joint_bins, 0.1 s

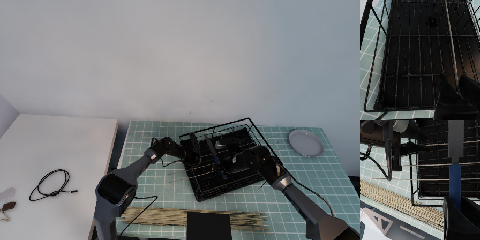R joints 33 86 -76 9 64 12, 282 -96 226, 23 30 -93, 30 -93 -22, 15. L joints -24 108 -79 -46 42 74, 376 -1 131, 20 -64 -74, -95 -32 2, 20. Camera -50 53 925, 63 4 -77, 6 -100 0

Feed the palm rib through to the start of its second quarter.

128 128 128 128 128 128 0 128 128 128 128 128 128 49
